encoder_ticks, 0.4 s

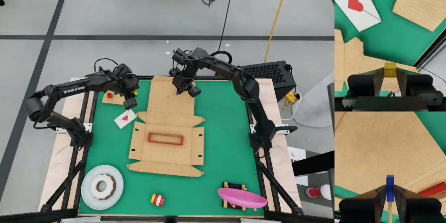R joints -37 133 120 -72 -24 -75, 227 -45 112, -27 32 -91, -77 -64 1, 11. L joints 40 82 55 -35 5 21, 205 190 123, 23 -41 -88, 94 32 10, 22. Camera -284 9 1012, 40 1 -91, 1 -100 -1
1628,3556,3417,1224,1772,1192,11,2501,2981,2672,1655,2102,2286,22

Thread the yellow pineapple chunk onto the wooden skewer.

1628,3556,3417,1224,1772,1192,0,2553,3024,2701,1602,2116,2382,18
